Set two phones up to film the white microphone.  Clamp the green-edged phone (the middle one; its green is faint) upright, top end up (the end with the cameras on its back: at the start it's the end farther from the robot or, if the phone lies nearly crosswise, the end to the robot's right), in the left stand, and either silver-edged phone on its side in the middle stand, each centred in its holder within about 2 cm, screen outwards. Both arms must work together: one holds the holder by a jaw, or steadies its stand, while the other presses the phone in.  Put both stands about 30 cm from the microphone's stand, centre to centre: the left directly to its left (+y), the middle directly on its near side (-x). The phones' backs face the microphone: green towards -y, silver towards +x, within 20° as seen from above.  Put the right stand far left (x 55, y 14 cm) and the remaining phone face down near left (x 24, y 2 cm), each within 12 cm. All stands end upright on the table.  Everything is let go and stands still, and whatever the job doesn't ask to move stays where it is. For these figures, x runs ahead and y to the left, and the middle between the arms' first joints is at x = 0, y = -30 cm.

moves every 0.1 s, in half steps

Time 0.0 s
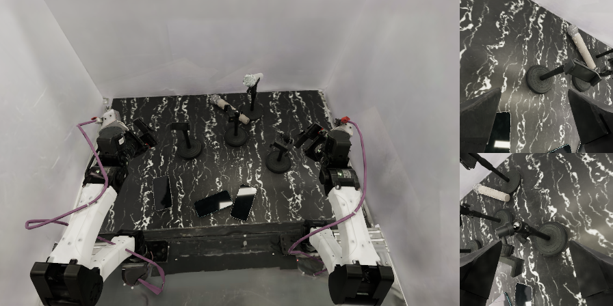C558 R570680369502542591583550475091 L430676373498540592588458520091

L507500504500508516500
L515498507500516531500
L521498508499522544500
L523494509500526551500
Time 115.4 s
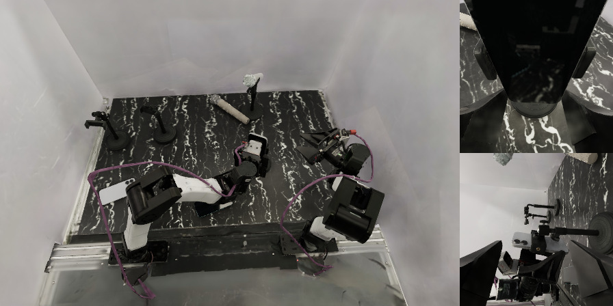C558 R567684374440504580511599503090 L531706370538520590592495462071

R513468510512508496500 L504496498
R513468510512508496500 L504496498
R513468510512508496500 L504496498
R513468510512508496500 L504496498
R513468510512508496500 L504496498
R512470507512508496500 L503496499
R509476505509506496500 L501496498
R503486502505504499500 L501496498
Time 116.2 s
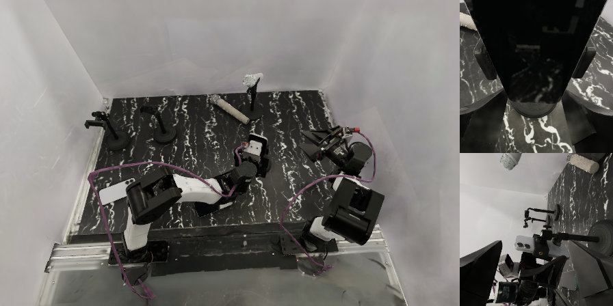C558 R569681375442502582514599507090 L531706369539520590592495462071

R502494501 L500496500
R502496501 L501496498
R502496501 L500496500
L501496498
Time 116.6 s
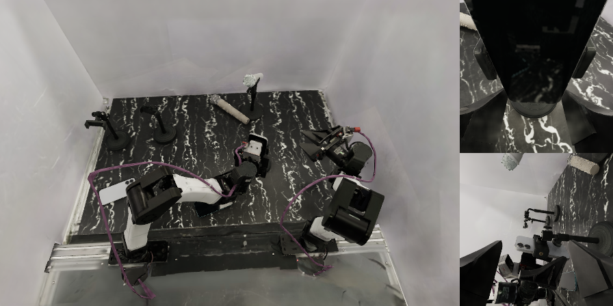C558 R569681375442502582514599508090 L531706369539520590592495462071

L501496498
L510492499500484496490
L518490497500466493490
L524488498500454493490
L522488499501452494490
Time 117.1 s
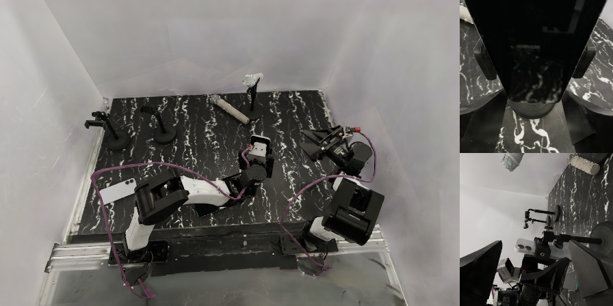C558 R569681375443501582514599508090 L535706369528519594596493473071

L507488504501450498490
L496488511500448500490
L489488514501448503490
L486488512502450504490
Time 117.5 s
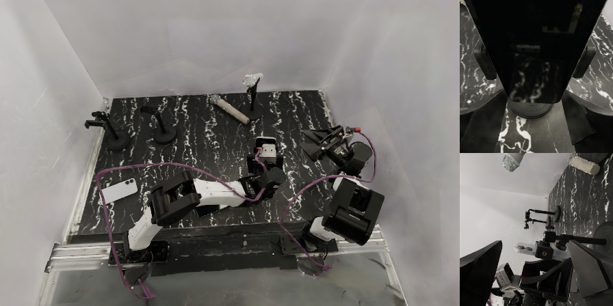C558 R569681375443501582513599508090 L540705369510519598599491492071

L480488509502454504490
L477488507503456507490
L473508502499466513490
L471528499495476520490
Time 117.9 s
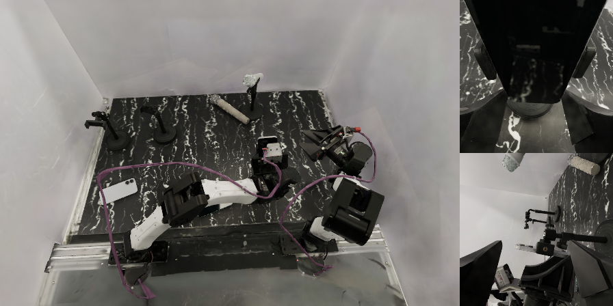C558 R569681375443501582513599508090 L541705370496520598599489507071

L458528496493486538490
L449528495493492554490
L443526494493496570490
L437526497493500582490
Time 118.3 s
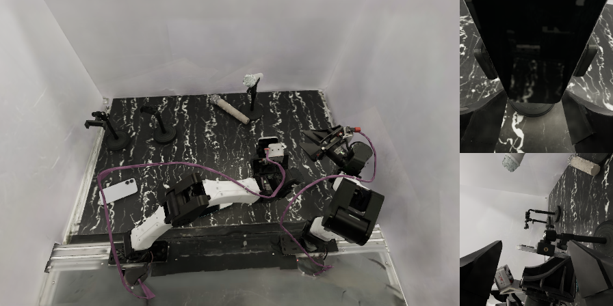C558 R569681375443501582513599508090 L540706370493521598600495508071

L432522497493502594490
L428522496490504602490
L430512495491504600490
L432504497493504596490
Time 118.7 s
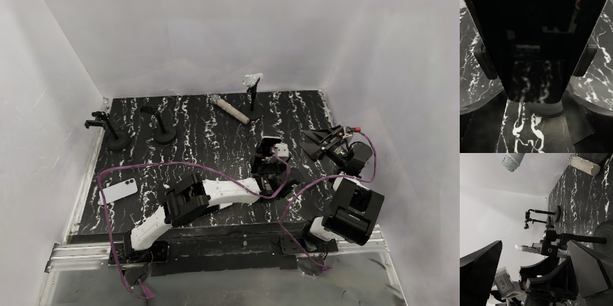C558 R569681375443501582513599508090 L537706370491520598598519505071

L432500497493504596490
L432498497493504596490
L435496496493504596490
L438492495492506595490
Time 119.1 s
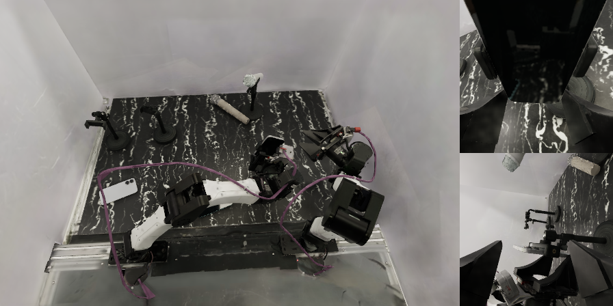C558 R569681375443501582513599508090 L534705370489516598591542503071

L438490495491506597490
L439486496491504597490
L442484496491504597490
L442482496491504597490
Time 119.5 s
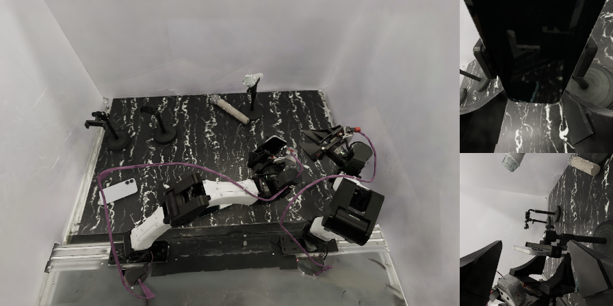C558 R569681375443501582513599508090 L530703370488514598577564500071

L444480497491502597490
L445478498492502598490
L448476497492502598490
L451474496492500598490
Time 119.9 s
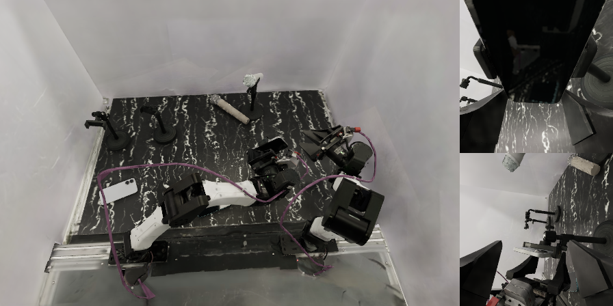C558 R569681375443501582513599508090 L527701370488510599558582498071

L453472497491500597490
L455472497491500597490
L457472498491498597490
L460472497491498597490
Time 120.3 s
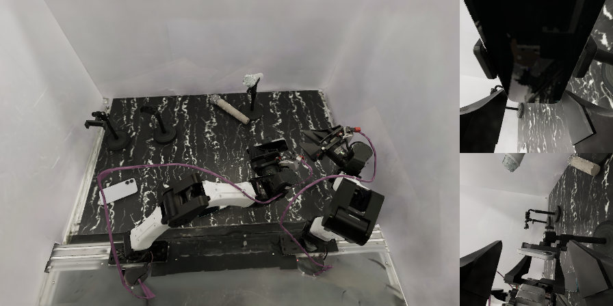C558 R569681375443501582513599508090 L526697370489508599534594496071

L463472499491498597490
L466472498492498595490
L466478505492496579490
L468482511493494561490
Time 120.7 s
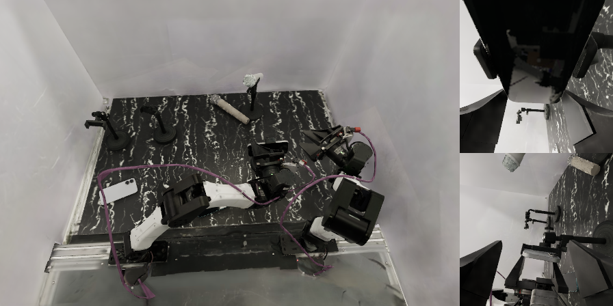C558 R569681375443501582513599508090 L525694370490505599510599496071

L467490513493492547490
L468484511494490536490
L467478508496490530490
L467480508497490528490
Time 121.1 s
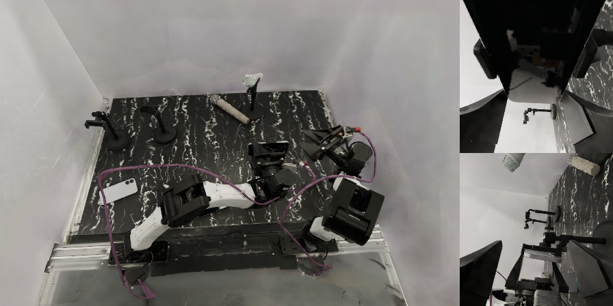C558 R569681375443501582513599508090 L525693370490505599505600495071

L467480508497490528490
L467480508498490527490
L467482508496490526490
L467482508497490524490
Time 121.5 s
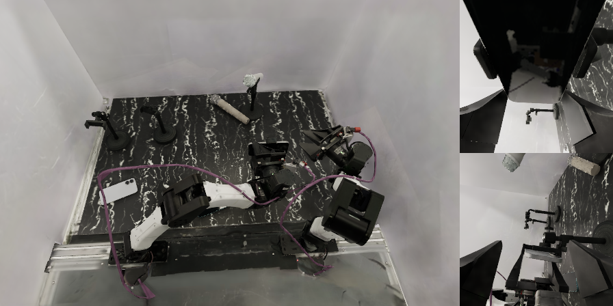C558 R569681375443501582513599508090 L524693370490505599503600495071

L468482506497490524490
L467482508497488524490
L467482508497488524490
L468482506498490522490
L467482508498490522490
L467482508497490521490
L468484506497488521490
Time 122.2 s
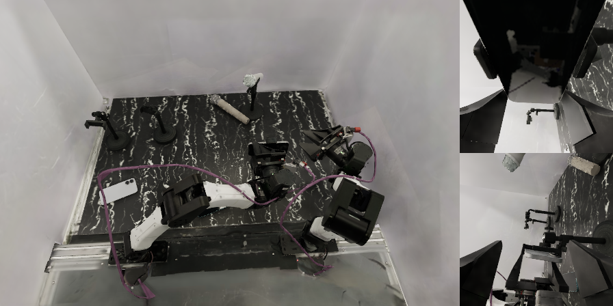C558 R569681375443501582513599508090 L524693370490505599503600495071

L468484506497488521490
L475486506497492517505
L481488505498494515500
L485492505498496511500
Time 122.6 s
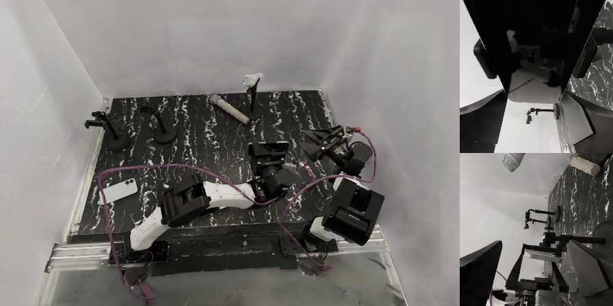C558 R569681375443501582513599508090 L524693370490505599503600495071

L491494504499496506500
L493496503498498503500
L497498505500500500500
L497498505499500502520
L497496505499500502520
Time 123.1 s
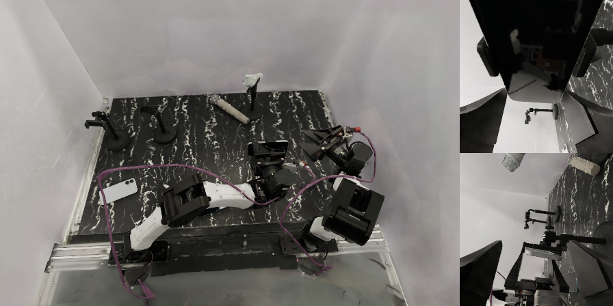C558 R569681375443501582513599508090 L524693370490505599505600496081

L497498505500500504516
L495498504498498508500
L495498504498500508500
L494500506497500512500
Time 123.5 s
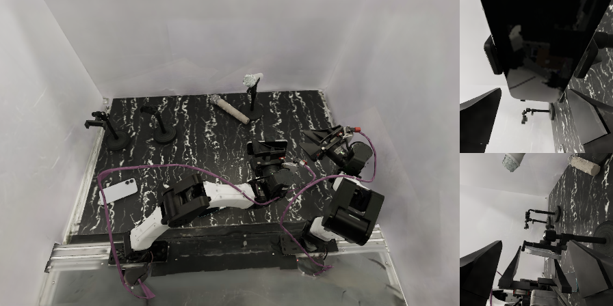C558 R569681375443501582513599508090 L525692370490504599508600497090

L495500504497500512500
L494500506497500512500
L494502506496500514500
L495502504496500514500
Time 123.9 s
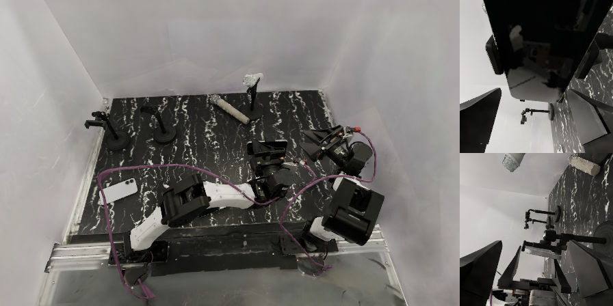C558 R569681375443501582513599508090 L525692370490504599509600497090

L495502504496500514500
L493502503496498514500
L492502505496498514500
L495502504496500514500
L494502506496500514500
L492502505496498514500
L495502504496500514500
L492502505496498514500
L492502505496498514500
L492502505496498514500
L496506495499500506500
L499510486500500496500
L495506474501498498500
L489500463499496502500
L485500451498496508500
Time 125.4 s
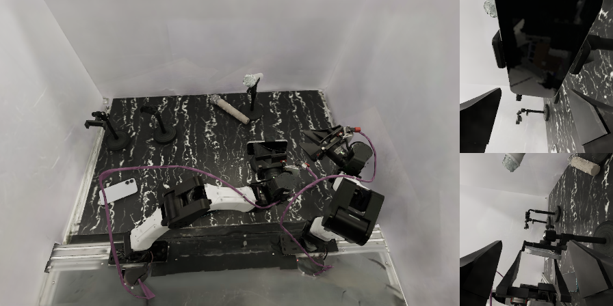C558 R569681375443501582513599508090 L527693366492504600514599497090

L483496443498494511500
L481484442498494508500
L480468444496494502500
L473472460488496500500
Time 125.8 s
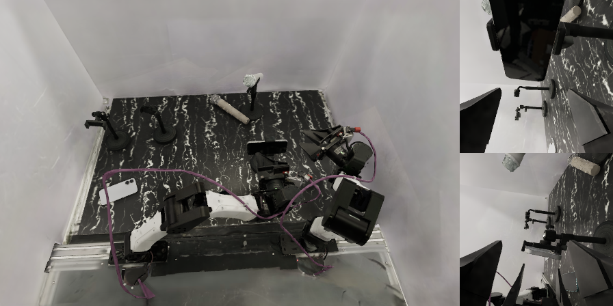C558 R569681375443501582513599508090 L528696357493506600513599495090

L469476474479498499500
L460488485476496502500
L449506488473496507500
L438510483469496509500
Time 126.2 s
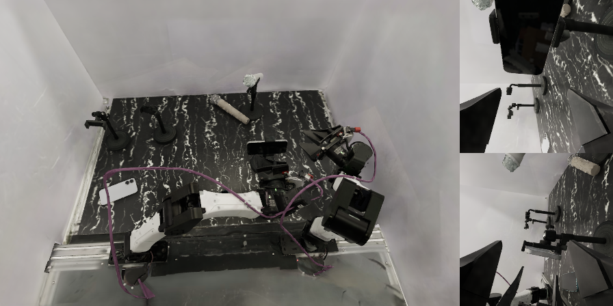C558 R569681375443501582513599508090 L527696354493516599518597486090

L432506480467494508500
L421506480460492504500
L410508479454490503500
L395516477449488504500
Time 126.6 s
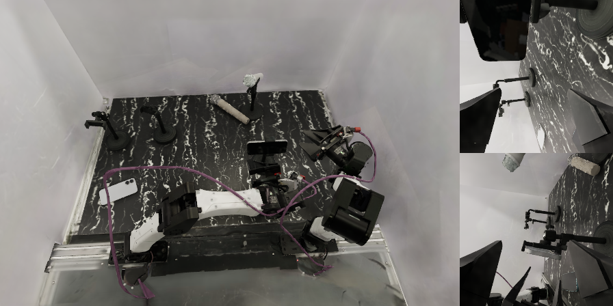C558 R569681375443501582513599508090 L521701350493534594520593468090

L389518475444488504500
L384520475444488504500
L386524471441488504500
L397526466442490503500
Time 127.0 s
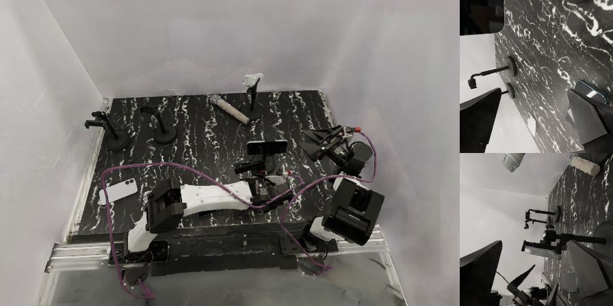C558 R569681375443501582513599508090 L510705346491556582526581447090

L405528459442492503500
L406528458441496504500
L406526458441498504500
L405524459441500504500
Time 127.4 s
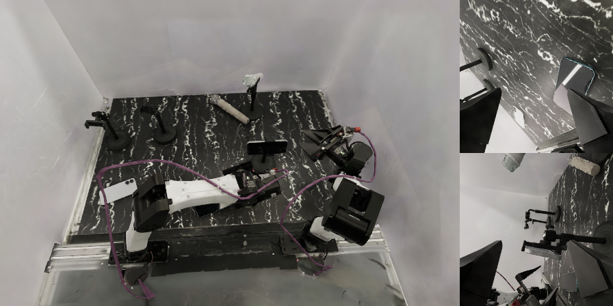C558 R569681375443501582513599508090 L501710340491576564531564429090

L405522457440502506500
L407524456441504504500
L409526453440504503500
L409528450440504503500
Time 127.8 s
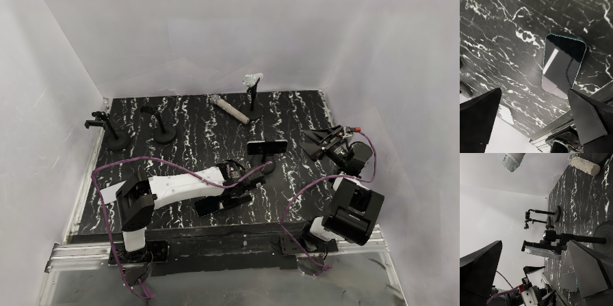C558 R569681375443501582513599508090 L492714334494590543535542417090

L413526447439504501500
L412524445439504501500
L413524443438506498500
L428526450445506495500
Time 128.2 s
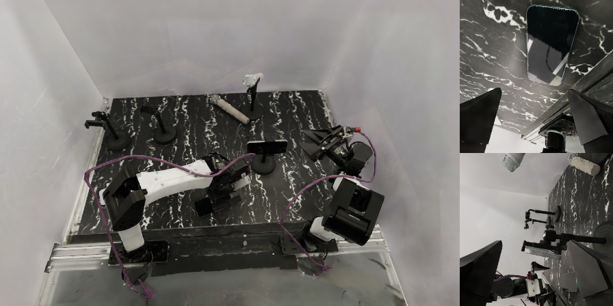C558 R569680375443501582513599508090 L484719329498598519539519410090

L441530458451508489500
L460534466462510493500
L472534474473510498500
L480530479483510501500
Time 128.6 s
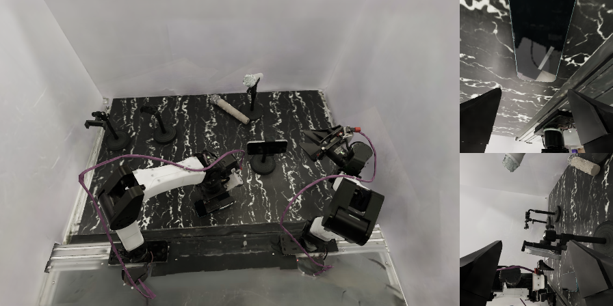C558 R569680375443501582513599508090 L480723326502600505540503409090

L478530482486510503500
L474532482486508508500
L471532482487508511500
L470526484487508511500
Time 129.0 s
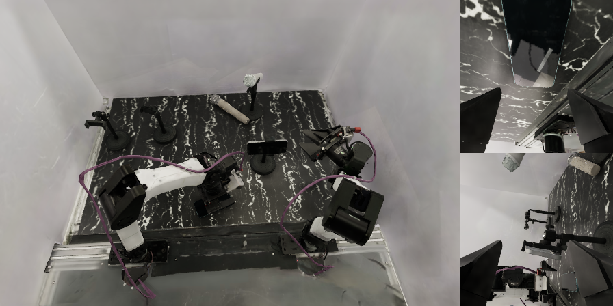C558 R569680375443501582513599508090 L481726325504600504540502408090

L468514483490506513500
L468500483493504512500
L468498483493504512500
L466498487493504512500
L467498485493504512500
L467498485493504512500
L467498485493504512500
L467498485493504512500
L467498485493504512500
L471500487494504510500
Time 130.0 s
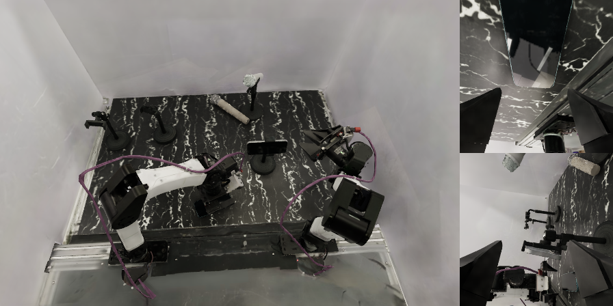C558 R569680375443501582513599508090 L480726325503600503539501408090

L474500489495504509500
L479500492496504507500
L484498495497504505500
L488498497
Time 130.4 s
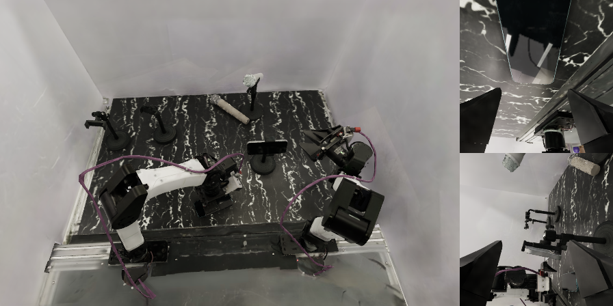C558 R569680375443501582513599508090 L478726324501600501539501408090

L490498497
L490500497
L492500498
L491500499
L491500499
L491500499
L491500499
L491500499
L492500498
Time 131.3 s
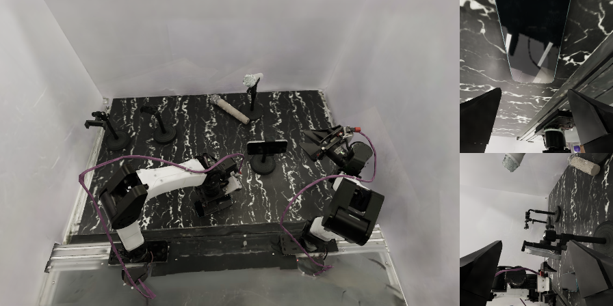C558 R569680375443501582513599508090 L478726324500600501538501408090

L492500498
L492500498
L488516500
L485530502498504503500
L484540504498506503500
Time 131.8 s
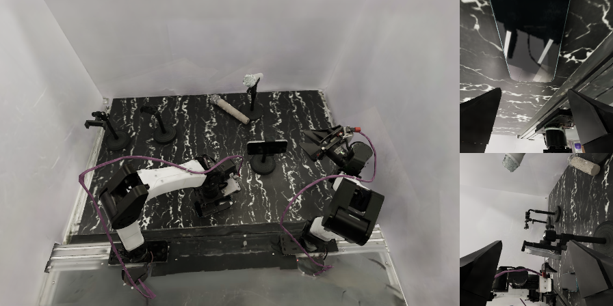C558 R569680375443501582513599508090 L476728322498600499537500407090

L489538510
L499536513
L502536513
L503536511
